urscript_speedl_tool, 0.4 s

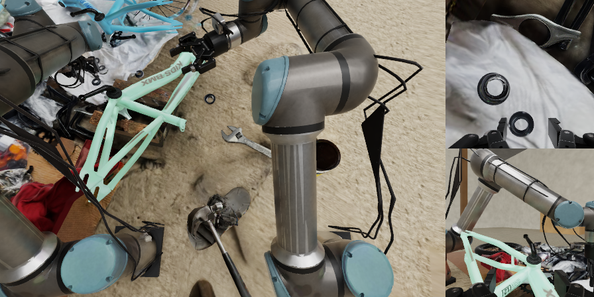R -150 542 477, -85 0 -52, -52 1 85, 76. L -550 723 559, 0 100 0, -98 0 -22, 55. Camera 762, -1 94 33, 100 1 0

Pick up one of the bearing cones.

speedl(in_tool([0.000, 0.000, 0.000, 0.00, 0.00, 0.00]), a=5) # right
rq_move(36) # right
speedl(in_tool([-0.006, -0.005, 0.028, 0.00, -0.01, -0.03]), a=5) # left
rq_move(94) # left
